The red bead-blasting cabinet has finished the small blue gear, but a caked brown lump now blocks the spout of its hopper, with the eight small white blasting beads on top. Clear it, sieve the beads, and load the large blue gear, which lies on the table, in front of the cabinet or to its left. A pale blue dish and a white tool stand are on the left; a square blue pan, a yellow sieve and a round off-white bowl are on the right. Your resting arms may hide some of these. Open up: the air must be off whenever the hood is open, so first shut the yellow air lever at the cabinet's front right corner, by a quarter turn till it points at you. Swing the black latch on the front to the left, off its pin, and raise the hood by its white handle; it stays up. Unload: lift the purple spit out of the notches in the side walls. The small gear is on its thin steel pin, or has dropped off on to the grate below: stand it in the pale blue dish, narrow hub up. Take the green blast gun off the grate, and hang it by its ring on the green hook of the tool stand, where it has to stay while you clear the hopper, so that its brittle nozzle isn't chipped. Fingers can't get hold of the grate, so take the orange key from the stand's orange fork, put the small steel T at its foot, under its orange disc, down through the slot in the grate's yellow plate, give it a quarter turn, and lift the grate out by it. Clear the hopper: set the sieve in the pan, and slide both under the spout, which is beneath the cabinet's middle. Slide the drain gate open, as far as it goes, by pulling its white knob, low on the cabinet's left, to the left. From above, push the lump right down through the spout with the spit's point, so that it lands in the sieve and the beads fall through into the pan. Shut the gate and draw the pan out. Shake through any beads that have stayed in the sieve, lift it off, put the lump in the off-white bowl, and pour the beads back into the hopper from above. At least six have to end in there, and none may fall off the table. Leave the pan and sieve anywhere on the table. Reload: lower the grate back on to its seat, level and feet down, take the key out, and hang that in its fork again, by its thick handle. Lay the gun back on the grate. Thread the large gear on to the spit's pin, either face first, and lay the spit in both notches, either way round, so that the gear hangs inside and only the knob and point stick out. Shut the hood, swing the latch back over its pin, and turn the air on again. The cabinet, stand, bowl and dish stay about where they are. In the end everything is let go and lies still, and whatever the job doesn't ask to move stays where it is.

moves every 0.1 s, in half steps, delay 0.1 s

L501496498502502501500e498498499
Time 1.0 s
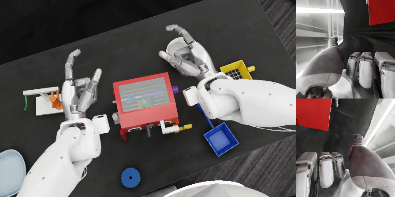C572 R511680353404488525482458411096e612645291 L462678337563467570442541571096e422660218

L505484496502506504500e496494495
L510468490508512507500e492490491
L515456486510520510500e487484486
L519448479510526515500e483480481
L522444469511528520500e481476477
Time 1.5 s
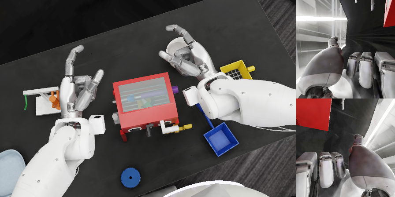C572 R511680353404488525482458411096e612645291 L466669333576468557451531582096e420657215

L526446459512532528500e479472472
L529450450511534534500e480470467
L527460444508534539500e479468465
L522476439505534547500e481468461
L513490434501530554500e481468457
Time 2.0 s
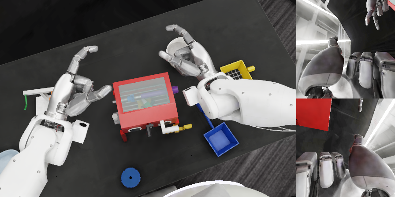C572 R511680353404488525482458411096e612645291 L475657319596496526474510596096e414649206

L501506434499526557500e483470453
L484520435498522563500e487472454
L468530440494516566500e488472452
L450536446493510568500e491474451
L431538451493504568500e493478452
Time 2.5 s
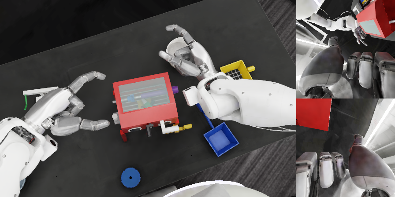C572 R511680353404488525482458411096e612645291 L469664301584554506490504599096e411641194

L418534455493496565500e496482451
L410526460492492562500e498486455
L407520465492490558500e500488461
L408512468493488552500e502490464
L415504472494486543500e502492469
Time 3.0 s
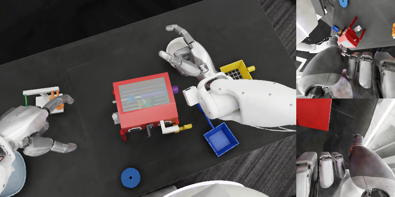C572 R511680353404488525482458411096e612645291 L445671290540592505481503598096e410637183

L430500478496488535500e502494476
L447496483497490526500e501496482
L471496490499494513500e502498489
L490500497e500500496
hold
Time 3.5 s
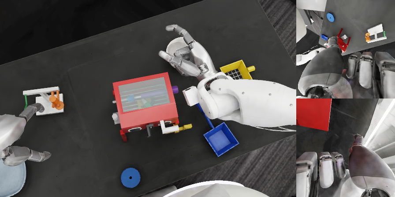C572 R511680353404488525482458411096e613645291 L433671287521598505474501596096e411636178

hold
hold
hold
R515474462507492488460
R530446425515486474460
R540436422517486471474
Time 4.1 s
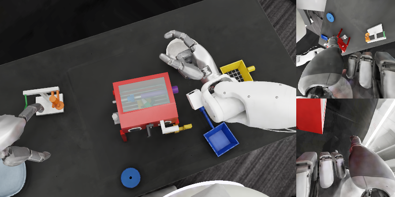C572 R513674344402497519484465408054e619639287 L433671287521598505474501596096e411636178

R539438421515484470487e579440451
R539436421516486472500e577448438
R540438422516486472500
R522464457509492484500
R507490495
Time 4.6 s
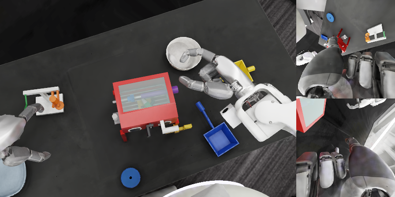C572 R522660325402519507490481402040e636625276 L433671287521598505474501596096e411636178

hold
hold
R501512498502500497500e499502502
R507546492504498489500e497508505
R512584484507496481500e493516508
R517612471512494475500e492522509
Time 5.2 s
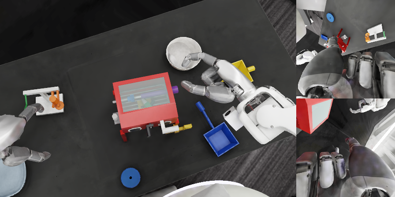C572 R524669323404527506490485402040e636627276 L433671287521598505474501596096e411636178

R522630453514490471500e490528510
R524634438511486472500e491530508
R528624428511484474500e492530507
R526604427510482478500e494528503
R522580439506484485500e495524501
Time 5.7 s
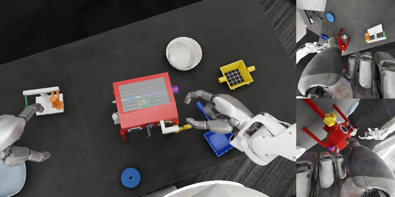C572 R530702306413549498502500400040e634633278 L433671287521598505474501596096e411636178

R513546461502490492500e497514501
R505516484e497506501
R499502497
R500500500
hold
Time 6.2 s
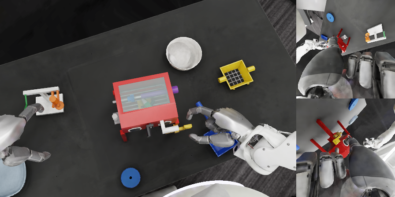C572 R532708301415552495507500400040e633637278 L433671287521598505474501596096e411636178

hold
R496510500
R489522498
R487524495
R487524495
R492514498e500522496
Re509512489
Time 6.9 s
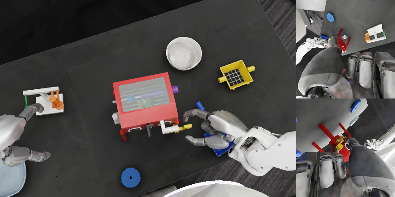C572 R529713301415552495507501400040e630640280 L433671287521598505474501596096e411636178

R509502492
R513500482
R513500477
R509502477e516508479
R504502477e516512479
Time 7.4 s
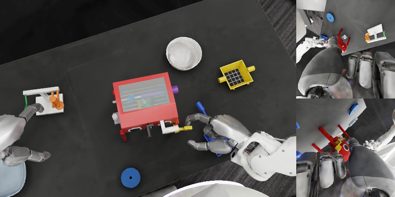C572 R531713297415552495506501400040e633641278 L433671287521598505474501596096e411636178

R503502474
R501502475
R496502475
R491500476
R487500479e505518487
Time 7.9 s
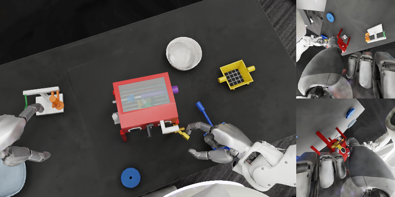C572 R531714290415553495506501400040e634643275 L433671287521598505474501596096e411636178

R489500482e506520485
R492502486
R490502490
R490500490
R494500494e506512490
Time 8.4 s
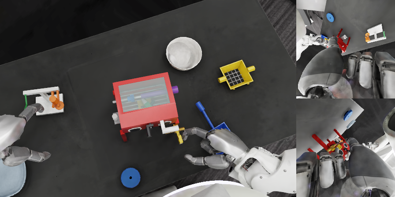C572 R528714287415553495506501400040e635645273 L433671287521598505474501596096e411636178

Re507510488
R519460511
R535416523
R525446517
R507490504
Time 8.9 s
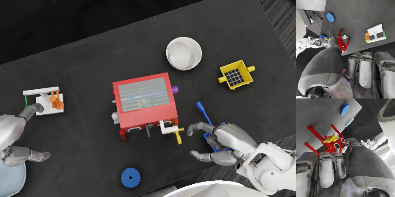C572 R532703290415552495506501400040e640639269 L433671287521598505474501596096e411636178

hold
hold
R495490497508492498500e500494500
R485470494524470491500e505478499
R483454493540454482500e508464493
R491456495552450474500e511462488
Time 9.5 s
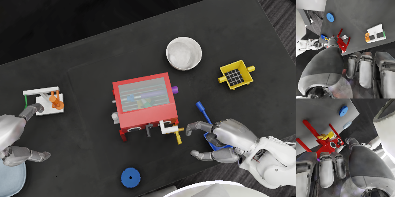C572 R530697288421560488528517405040e642635267 L433671287521598505474501596096e411636178

R503470502549458471500e511468485
R508484507533476480500e509480489
R504494505513492494500e503494495
hold
hold
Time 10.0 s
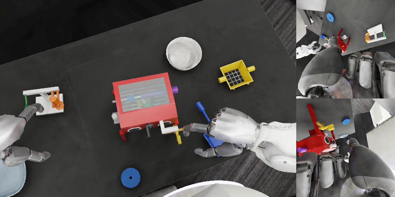C572 R530693288433574489550533420040e643630267 L433671287521598505474501596096e411636178

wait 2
R487500499506490497500e493502512
R459500499526468487500e471508543
R433500505548446477500e447504571
R426498520559440469500e429494584
R437494529556452470500e429484572
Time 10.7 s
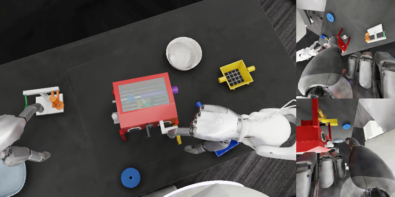C572 R518694291450587495578543455040e635630276 L433671287521598505474501596096e411636178

R460494525539472481500e451484545
R483498509514490492500e478494518
R497500501
hold
hold
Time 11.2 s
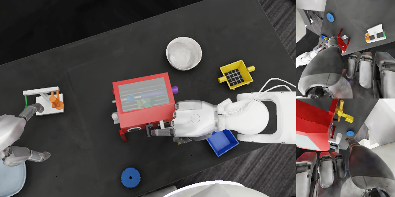C572 R513693294458591504587541472040e627628284 L433671287521598505474501596096e411636178

hold
R499512502500500500515
R500524504500500500515
R500528504500500500507
R500526504
R499514502
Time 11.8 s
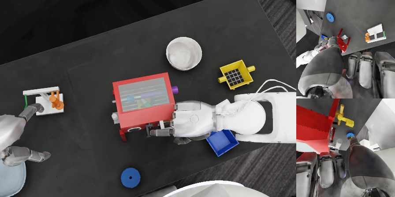C572 R513698295458591504587541472053e625629285 L433671287521598505474501596096e411636178

hold
R492496498499500495500
R484494495498502487500
R481496493497502485500
R481498493496502486500
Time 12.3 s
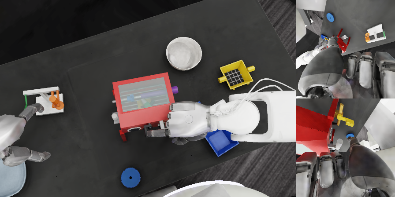C572 R511698294466594503590533471053e622629288 L433671287521598505474501596096e411636178

R484500495497502489500
R486500496499502490500
R491500499500500493500
hold
R524460495
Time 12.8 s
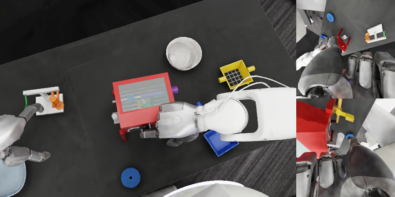C572 R508698293473596502592526469053e619627290 L433671287521598505474501596096e411636178

R548420488
R530450496
R506490501
hold
hold
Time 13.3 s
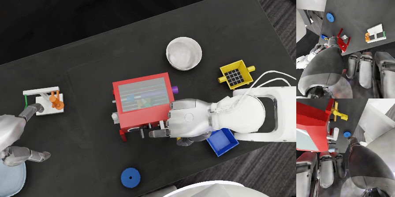C572 R514688292473596502592526470053e626625285 L433671287521598505474501596096e411636178

R499502502500502504500e503504499
R493506505500506512500e505514496
R483510509500508521500e507526495
R482512511498512531500e512536491
R487512511497518537500e518540485
R492514509495520541500e518544480
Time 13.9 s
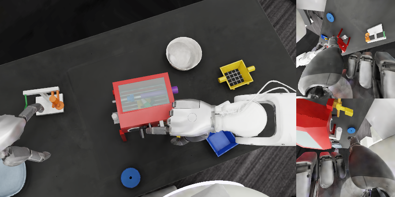C572 R510690294452588505580546461053e628631283 L433671287521598505474501596096e411636178

R502512508494520543500e520544477
R514512504493522540500e522540474
R525510501492522537500e520534473
R529508498490520533500e520528473
R530506496491518527500e517524475
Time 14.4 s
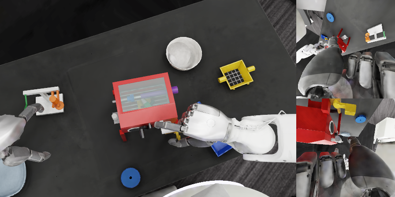C572 R514693295425565512549567444053e633641277 L433671287521598505474501596096e411636178

R525504496492512521500e514516480
R518504497495506513500e507508488
R507500500e503502495
hold
hold
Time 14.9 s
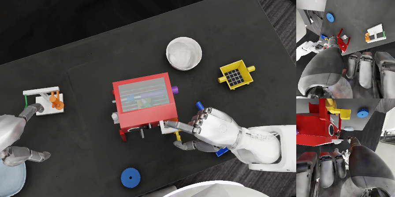C572 R517693294419558514539569439053e635645274 L433671287521598505474501596096e411636178

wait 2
R500504504501502503500e500512496
R497512512499504509500e498536487
R500518521496506514500e499552478
R503518518497506510500e500542479
R503510506e501518491
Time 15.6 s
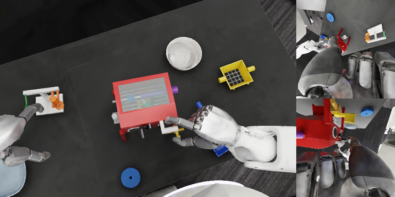C572 R518697298416552517531571437053e635651271 L433671287521598505474501596096e411636178

R501500498
hold
hold
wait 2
R496498511501500503508
R493496524501500503508
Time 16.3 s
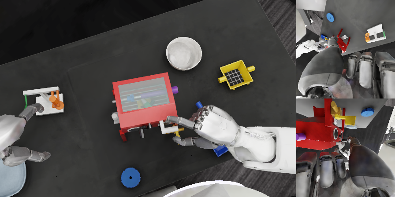C572 R518697299416551517530571437057e635652270 L433671287521598505474501596096e411636178

R490494525
R490494525
R495496513
R500474504501504498500e510498490
R501452503501508498500e518486485
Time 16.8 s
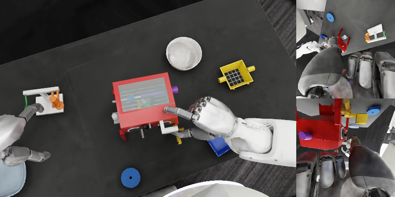C572 R516693304416551518530572437060e634652271 L433671287521598505474501596096e411636178

R502448508499508497500
R500446512501508498500
R499446518501508498500
R498448520502508497500
R498450524501508498500
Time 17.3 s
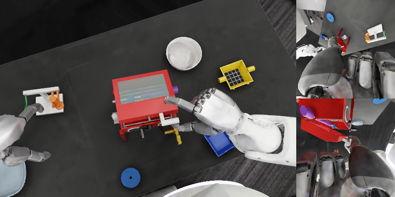C572 R516679307419553525526571435060e637647270 L433671287521598505474501596096e411636178

R497452526501508498500
R496452530501508498500
R494454534501508498500
R495458536501508498500
R494460538501508498500
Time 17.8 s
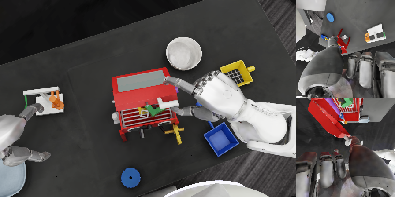C572 R515666316422554531523571433060e637643272 L433671287521598505474501596096e411636178

R492464542501508498500
R493466544501508498500
R494476534501506498500
R495484525e493512505
R495488525500504500500e491514504
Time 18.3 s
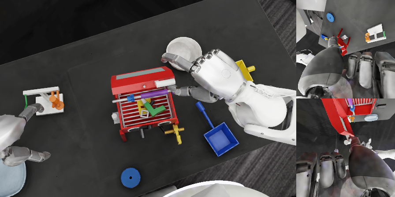C572 R513659326425555536520572433060e635643275 L433671287521598505474501596096e411636178

R496490523500506500500
R497492512
R496492514
R496492523501502498500
R495492525501504498500
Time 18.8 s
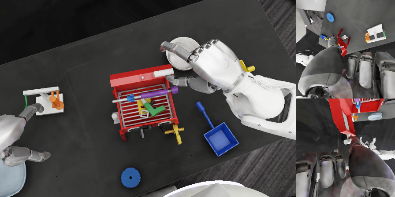C572 R512657331426555539518572433060e633645276 L433671287521598505474501596096e411636178

R495492525501504498500
R498494515
R496496514498502499500
R495496525498504499500
R494494527
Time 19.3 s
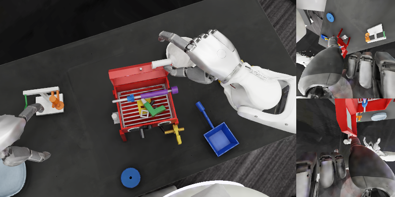C572 R511655337429556541517571432060e630646278 L433671287521598505474501596096e411636178

R495494525500504500500
R496496514
R495498516501502498500
R496498523501504498500e485516505
R495498525e485518505
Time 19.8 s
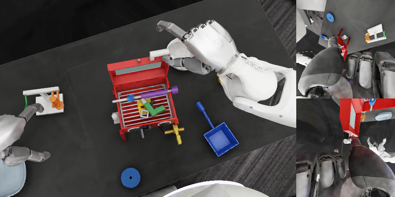C572 R510654343430557544515571432060e627647281 L433671287521598505474501596096e411636178

R495502516
R495502516500502500500
R496502523501504498500
R495500516
R498500503
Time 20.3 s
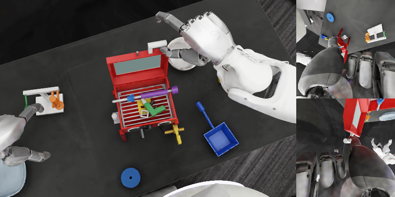C572 R509655348432557546514571431060e626648281 L433671287521598505474501596096e411636178

hold
R539474500
R577448498
R552466502
R511494502
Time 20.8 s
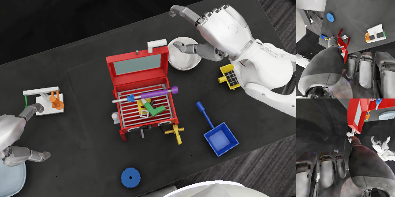C572 R519648348432557546514572432060e631644278 L433671287521598505474501596096e411636178

hold
hold
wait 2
R535472483500500500473
R570446466500500500473
R547466483500502500491
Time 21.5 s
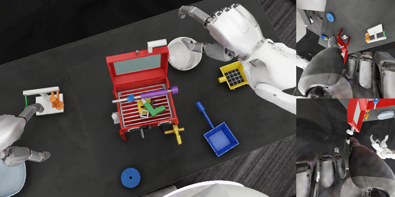C572 R526642344432557545514571431033e635641275 L433671287521598505474501596096e411636178

R510494499
hold
hold
R491568492480504498500e493518505
R472718461435512493500e477558512
R464814406405514485500e465590508
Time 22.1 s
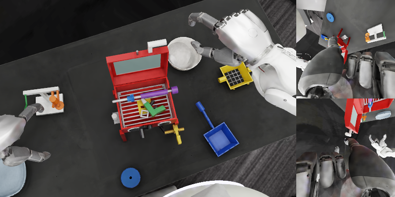C572 R525663341435568535511554416033e637641272 L433671287521598505474501596096e411636178

R479686428444506489500e478556501
R490598448470504492500e488532497
R497562468482504494500e492520498
R498520487
hold
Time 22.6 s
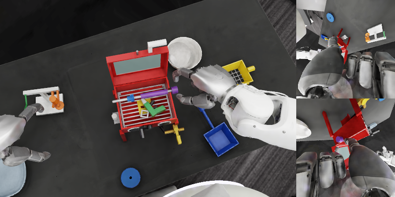C572 R522695327442580513510523403033e633652273 L433671287521598505474501596096e411636178

hold
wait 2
R496506502
R492514502
R488518500
R488518500
